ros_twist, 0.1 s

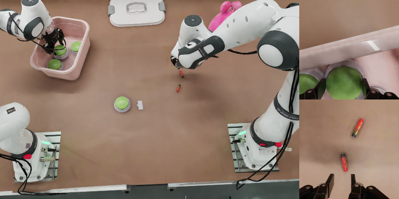R 389 -216 58, 0 1 -100, -5 100 1, 31. L 534 448 56, -1 1 -100, 87 -49 -1, 65. Camera -272 -23 1195, 39 -1 -92, -5 -100 -1

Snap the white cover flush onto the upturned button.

right_twist: {linear: {x: -0.004, y: 0.000, z: -0.002}, angular: {x: 0.00, y: 0.00, z: 0.00}}
right_gripper: {position: 0.031}
left_twist: {linear: {x: 0.000, y: 0.003, z: -0.018}, angular: {x: 0.00, y: 0.00, z: 0.00}}
left_gripper: {position: 0.026}
